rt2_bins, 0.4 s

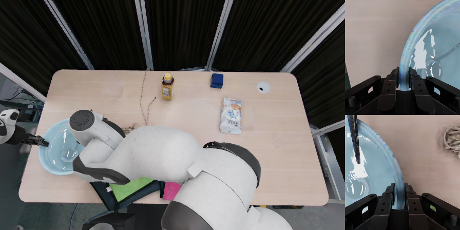R 377 325 91, -3 24 -97, 0 -97 -24, 15. L 372 566 87, -3 -29 -96, 0 -96 29, 14. Camera 215 -20 912, 37 2 -93, 6 -100 1

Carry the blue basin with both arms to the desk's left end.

0 128 128 128 127 127 128 255 128 128 128 129 128 128 255
